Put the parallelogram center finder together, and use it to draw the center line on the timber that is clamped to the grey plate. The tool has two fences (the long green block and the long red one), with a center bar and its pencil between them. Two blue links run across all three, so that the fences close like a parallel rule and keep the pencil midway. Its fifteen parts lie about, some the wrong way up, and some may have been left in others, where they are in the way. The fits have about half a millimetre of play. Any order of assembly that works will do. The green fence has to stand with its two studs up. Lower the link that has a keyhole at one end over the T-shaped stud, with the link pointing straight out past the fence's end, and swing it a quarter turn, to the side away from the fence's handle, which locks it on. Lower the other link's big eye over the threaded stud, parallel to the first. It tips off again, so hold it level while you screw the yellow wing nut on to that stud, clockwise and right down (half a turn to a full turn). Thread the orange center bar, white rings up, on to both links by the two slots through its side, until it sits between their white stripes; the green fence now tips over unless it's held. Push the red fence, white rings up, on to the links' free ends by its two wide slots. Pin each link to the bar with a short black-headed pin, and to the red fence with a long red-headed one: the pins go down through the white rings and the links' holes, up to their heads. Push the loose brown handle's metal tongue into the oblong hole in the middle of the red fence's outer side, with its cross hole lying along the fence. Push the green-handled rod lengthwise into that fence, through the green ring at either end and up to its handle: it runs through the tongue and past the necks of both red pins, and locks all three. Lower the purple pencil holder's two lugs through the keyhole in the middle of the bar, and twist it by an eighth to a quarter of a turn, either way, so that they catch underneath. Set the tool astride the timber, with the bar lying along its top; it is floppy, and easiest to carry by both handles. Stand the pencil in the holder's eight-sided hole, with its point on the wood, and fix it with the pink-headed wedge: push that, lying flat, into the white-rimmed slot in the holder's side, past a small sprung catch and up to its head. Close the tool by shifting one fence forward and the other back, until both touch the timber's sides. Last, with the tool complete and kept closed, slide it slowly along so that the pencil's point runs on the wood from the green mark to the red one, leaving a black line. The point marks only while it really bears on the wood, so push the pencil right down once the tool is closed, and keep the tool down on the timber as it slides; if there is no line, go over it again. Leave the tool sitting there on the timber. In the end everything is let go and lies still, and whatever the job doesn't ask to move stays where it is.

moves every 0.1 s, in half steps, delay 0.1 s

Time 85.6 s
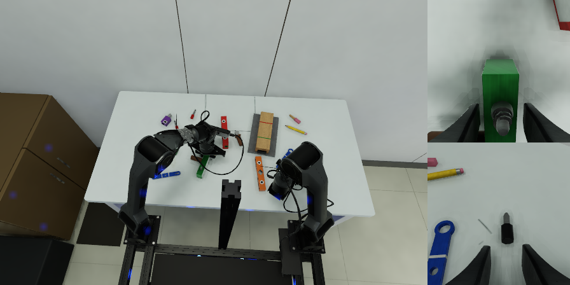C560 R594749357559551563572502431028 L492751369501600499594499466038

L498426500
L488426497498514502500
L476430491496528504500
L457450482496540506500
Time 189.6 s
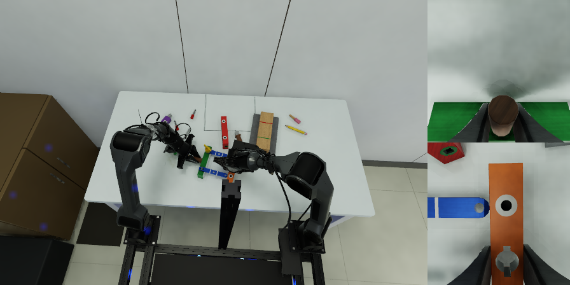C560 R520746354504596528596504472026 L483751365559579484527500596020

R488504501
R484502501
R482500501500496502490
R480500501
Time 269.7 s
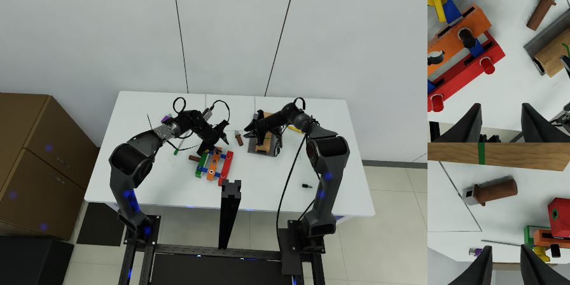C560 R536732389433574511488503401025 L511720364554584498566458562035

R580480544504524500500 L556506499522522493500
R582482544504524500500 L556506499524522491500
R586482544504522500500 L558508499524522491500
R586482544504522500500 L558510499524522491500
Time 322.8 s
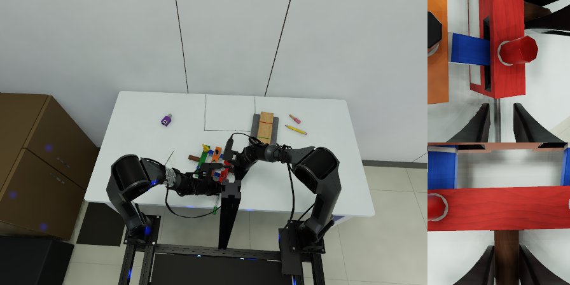C560 R523752351477597507529500596020 L507749330556581517582449473021

L467462482497488488500
L464462470497484480514
L468462459497482474514
L476468451499484474507
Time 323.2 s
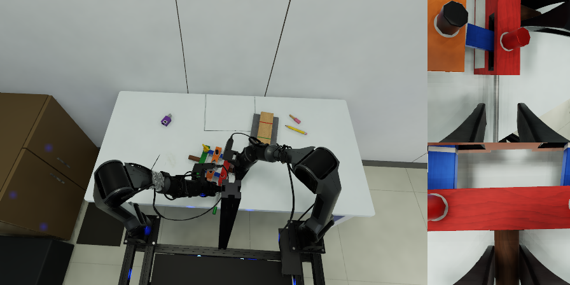C560 R523752351477597507529500596020 L503743327560577520579443478030

L481476447501488478500
L481490447505492486500
L482502449508494494500
L485502471508496498500
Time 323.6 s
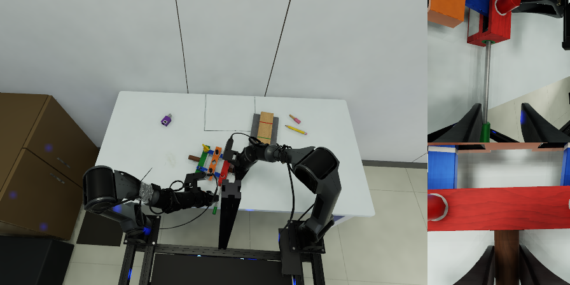C560 R523752351477597507529500596020 L500740317567570523574435482034

L485508479510498502500
L487512477510500506500
L487516477510500508500
L485516483510498508500
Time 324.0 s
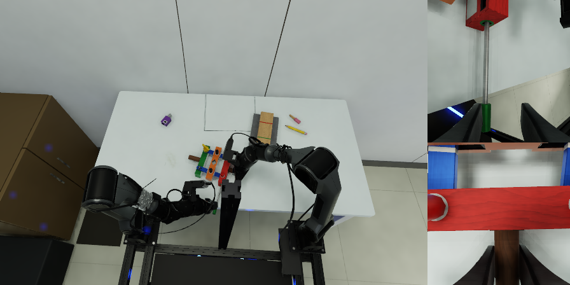C560 R523752351477597507529500596020 L499741312567570526574437478034

L485516489510498510500
L486516493513498511500
L488518495513498511500
L492514494513498511500
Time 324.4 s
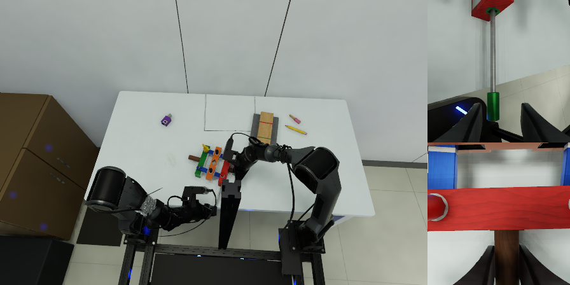C560 R523752351477597507529500596020 L497744309563572529578442475034

L496512494512496509500
L498506496510496506500
L498502502506498502500
L498500504
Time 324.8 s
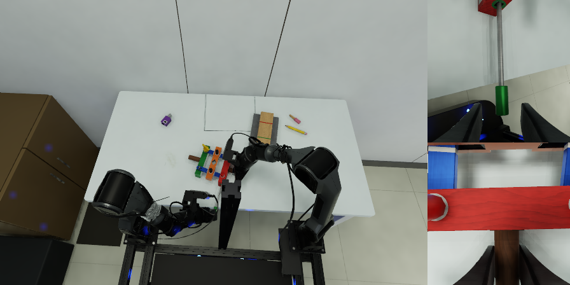C560 R523752351477597507529500596020 L497746307559573534581447473034

hold
hold
hold
hold
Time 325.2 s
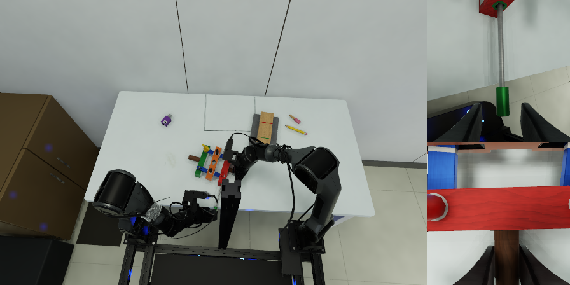C560 R523752351477597507529500596020 L497746308559573534581448473034

hold
hold
hold
L504508504500498506500
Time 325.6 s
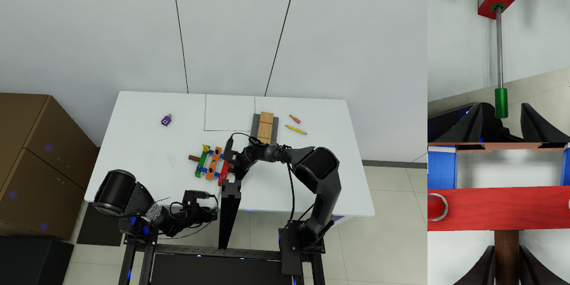C560 R523752351477597507529500596020 L497746308559573535580447473034

L510512506500496508500
L514512505498496508500
L514512503496498504500
L512514503
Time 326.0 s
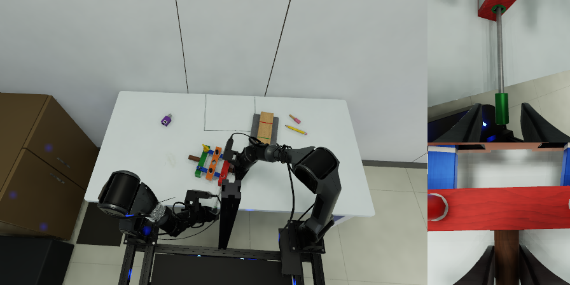C560 R523752351477597507529500596020 L498747309557574536582450473034

L510512502
L512510499
L514510499
L514508499
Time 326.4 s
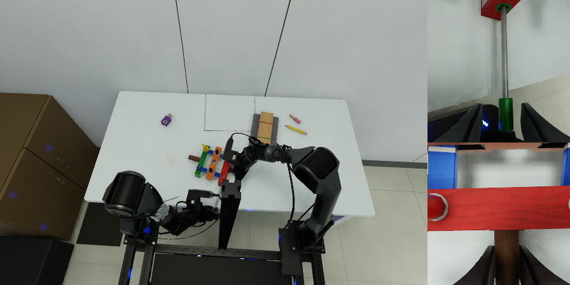C560 R523752351477597507529500596020 L499750310556575536583451473034

L514506501
L512502501
L510500502
L508496502
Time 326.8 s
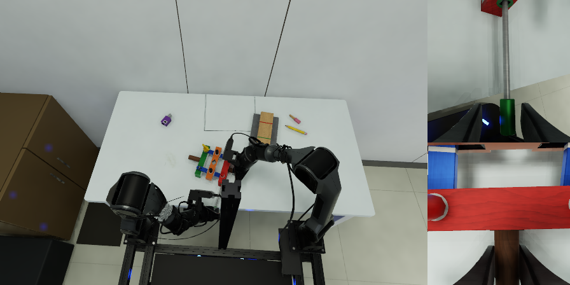C560 R523752351477597507529500596020 L500751310555576535583451474034

L508496502
L508496502
L508496502500498498495
L506496502500498498495
L504498502500498500495
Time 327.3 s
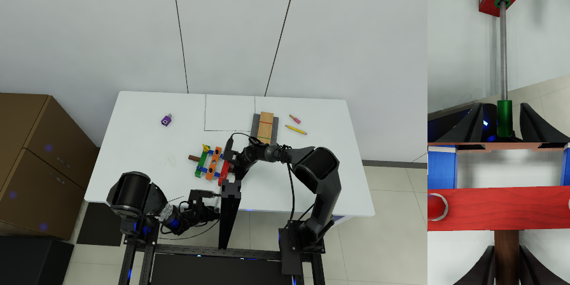C560 R523752351477597507529500596020 L500751310556575535583451474031

L500500502500500500495
hold
hold
hold
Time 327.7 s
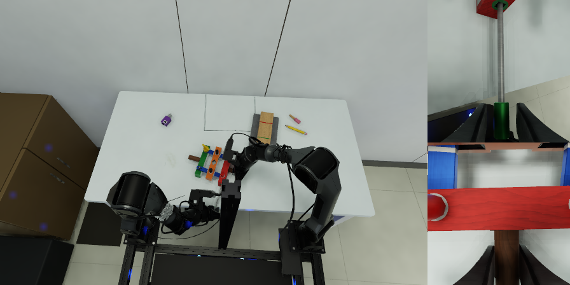C560 R523752351477597507529500596020 L501751310556575535583450474026

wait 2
L498500498500500500495
L498500498500500500495
L498500498500500500495
L498500498500500500495
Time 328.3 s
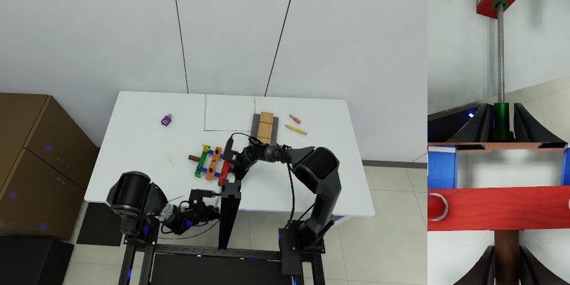C560 R523752351477597507529500596020 L501751310556575535583450474021

L498500498500500500495
L498500500500500502495
L498500500500500500495
L500500500500500500495
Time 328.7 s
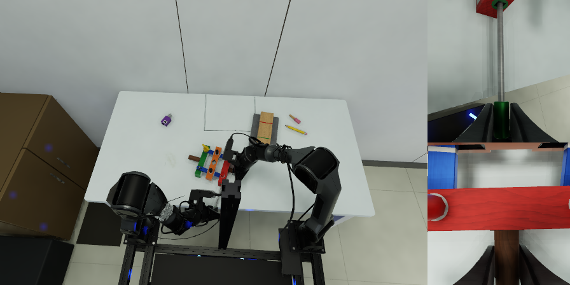C560 R523752351477597507529500596020 L501751310556575535583450474014

L500500500500500500495
L500500500500500500495
L500500500500500500495
L500500500500500500508
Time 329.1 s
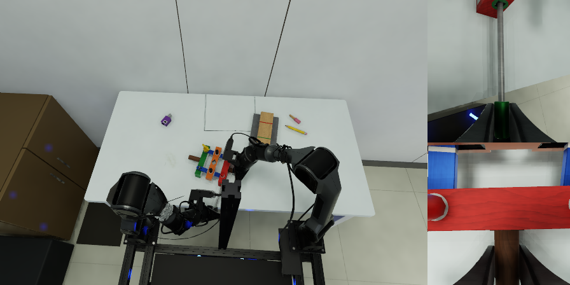C560 R523752351477597507529500596020 L501751310556575535583450474013

hold
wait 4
L500500506
L503500512
L503500514
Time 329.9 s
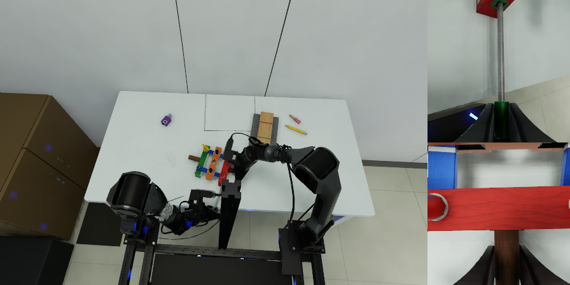C560 R523752351477597507529500596020 L501751310556575535583450474013

L505498516
L507498520502498498500
L507496518
R500500496 L507494522
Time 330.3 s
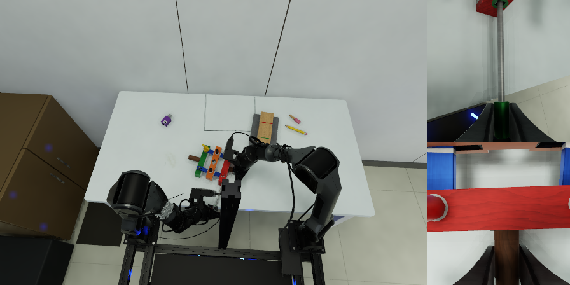C560 R523751351477597507530500595020 L501751311556576534583451473013

R500500494 L509494526502496498500
R500500494 L509494526502494496500
R500500494 L500500500500500500500
R500502492 L500500500
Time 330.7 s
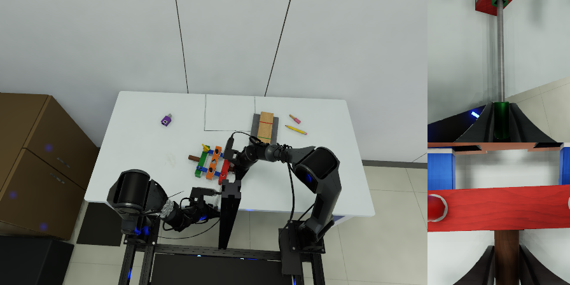C560 R523751352477597508530500595020 L501751312556576533583451472013

R500500494
R500500496 L500500504
R500500496 L500500504
R500500496 L500498504
L502496502502494500500
L502494508502494500500
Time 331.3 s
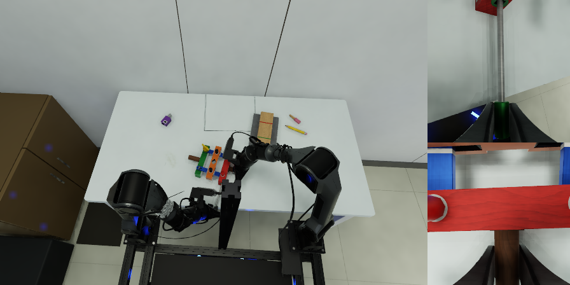C560 R523751352477597508530500595020 L501751311556576533583451472013

L507494516502494498500
L509494518
L511494521
L513492525502496496500
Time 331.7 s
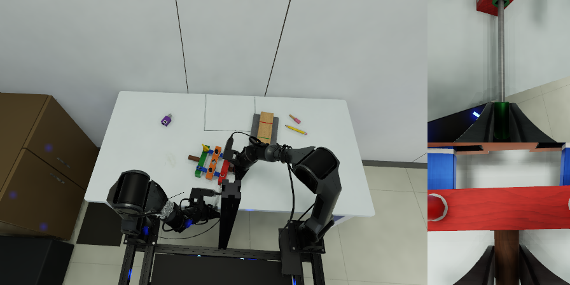C560 R523751352476597508530499595020 L501752311555577533583452472013

L513490527504494494500
L516488531504492494500
R502502496 L500500500500500500500
R502502496
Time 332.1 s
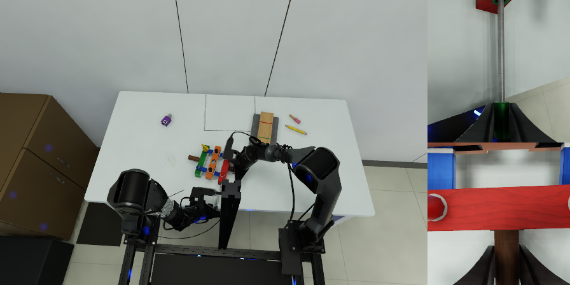C560 R523751352476597508530499596020 L501752312555577532583453472013

R502502496
R502502496 L500500504
R502502496 L502494498502496500500
R502502496 L504490492504492498500
